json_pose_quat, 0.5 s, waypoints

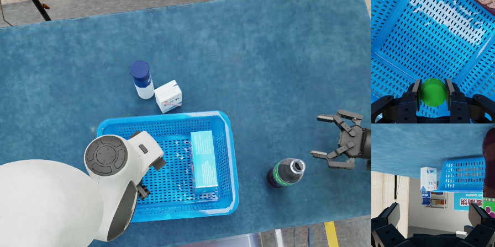R 407 -391 126, 35 89 -28, -93 36 0, 85. L 348 78 131, 1 0 -100, -83 -56 -1, 28. Camera 216 -38 1086, 26 -3 -97, -11 -99 0
{"right": {"position": [0.407, -0.391, 0.126], "rotation": [0.494, -0.453, 0.661, 0.337], "gripper": 0.085}, "left": {"position": [0.348, 0.078, 0.131], "rotation": [0.003, -0.884, 0.468, -0.006], "gripper": 0.028}}

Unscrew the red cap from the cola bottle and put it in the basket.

{"right": {"position": [0.460, -0.360, 0.109], "rotation": [0.507, -0.440, 0.662, 0.334]}, "left": {"position": [0.350, 0.081, 0.025], "rotation": [-0.001, -0.866, 0.500, 0.002], "gripper": 0.000}}
